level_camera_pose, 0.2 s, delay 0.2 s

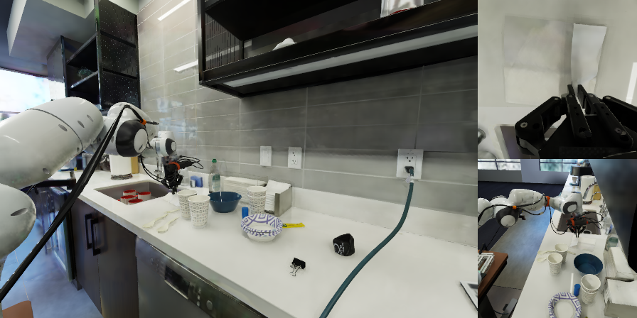R -368 294 1021, 8 99 9, -62 12 -77, 9. Camera 347, 0 10 99, 100 0 0
R408574505508599509438512423009

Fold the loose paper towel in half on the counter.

R390565481500600499438499422000
